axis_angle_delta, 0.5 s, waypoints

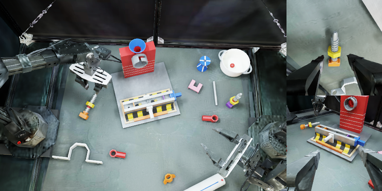R -22 -186 162, 60 80 -6, 80 -60 3, 60. L 160 240 85, -15 7 -99, -38 -92 -1, 36. Camera -180 24 943, 36 2 -93, 5 -100 0

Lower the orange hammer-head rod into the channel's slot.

right position: 0.0 0.0 0.0; rotation: -0.21 0.92 0.33 0.1
left position: -0.3 0.2 -0.9; rotation: 0.30 0.65 -0.70 2.4; gripper: 3.7
